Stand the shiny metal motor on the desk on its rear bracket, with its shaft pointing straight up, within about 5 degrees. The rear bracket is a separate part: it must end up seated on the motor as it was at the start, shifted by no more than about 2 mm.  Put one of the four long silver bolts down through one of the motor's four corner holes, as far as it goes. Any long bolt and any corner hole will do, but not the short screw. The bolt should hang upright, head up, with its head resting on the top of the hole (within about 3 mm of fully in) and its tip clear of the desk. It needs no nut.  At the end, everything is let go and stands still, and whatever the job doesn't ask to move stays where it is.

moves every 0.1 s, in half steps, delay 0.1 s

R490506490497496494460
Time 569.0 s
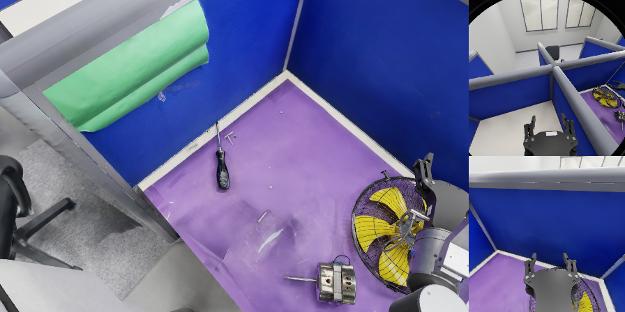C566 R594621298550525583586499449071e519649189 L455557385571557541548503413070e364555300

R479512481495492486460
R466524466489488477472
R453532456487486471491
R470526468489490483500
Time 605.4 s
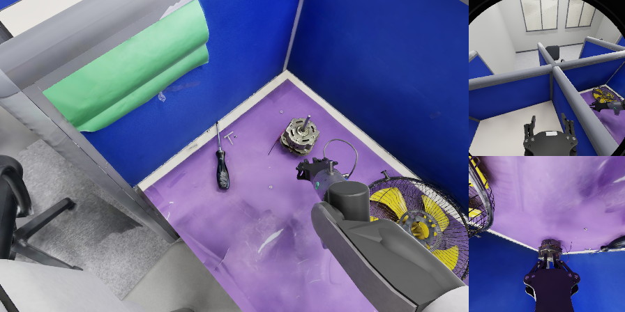C566 R547669321501576565401510491013e567573215 L455557385571557541548503413070e364555300

R504496502
R504494502
R504496502
R504496502
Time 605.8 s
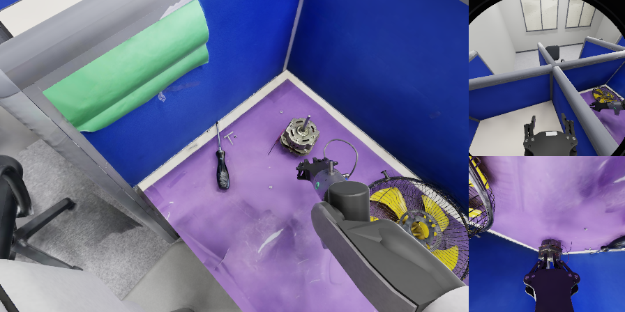C566 R547669321502576565401510491013e567574215 L455557385571557541548503413070e364555300

R504496502
R504496502
R504496502
R503496503
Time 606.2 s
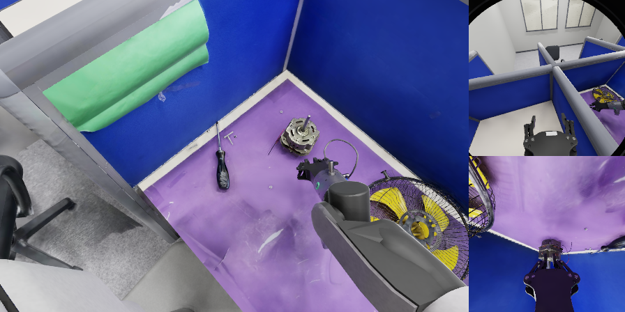C566 R547669321502576565401510491013e567574215 L455557385571557541548503413070e364555300

R501498501
hold
hold
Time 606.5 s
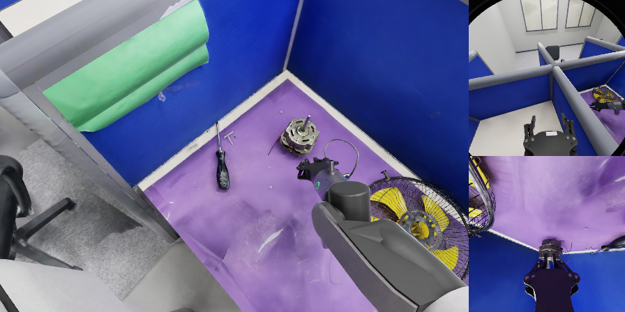C566 R547669321502576565401510491013e567574215 L455557385571557541548503413070e364555300

done
